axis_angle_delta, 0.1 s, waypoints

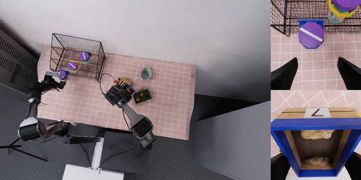R 284 -101 146, 30 -21 -93, 58 82 1, 84. L 294 361 165, 49 -3 -87, -6 -100 0, 75. Camera -6 -209 1212, 29 4 -96, 14 -99 1

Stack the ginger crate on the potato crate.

right position: -1.2 2.6 -2.0; rotation: -0.09 0.06 0.99 2.9; gripper: 4.3
left position: 0.0 -0.1 -0.1; rotation: -0.31 0.79 0.53 0.4; gripper: 7.6
